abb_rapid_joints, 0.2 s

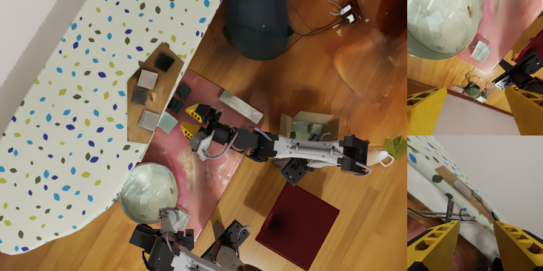R joints 35 81 58 22 17 -48, 403 0 334, 95 33 -2, 23 -63 74, 54. L joints 21 76 70 -85 0 67, 187 307 166, -2 0 -100, -71 -71 2, 94. Camera 272 81 1304, 6 -8 -99, -72 -69 1
T_ROB_R: MoveAbsJ [35.2,80.9,58.0,21.8,16.6,-47.9], vmax, fine, tool0;
T_ROB_R: g_MoveTo 54.2;
T_ROB_L: MoveAbsJ [21.3,76.2,69.8,-85.0,-0.1,66.9], vmax, fine, tool0;
T_ROB_L: g_MoveTo 93.5;

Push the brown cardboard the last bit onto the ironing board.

T_ROB_R: MoveAbsJ [36.8,76.8,55.1,21.0,18.7,-47.8], vmax, fine, tool0;
T_ROB_R: g_MoveTo 67.0;
T_ROB_L: g_MoveTo 93.3;
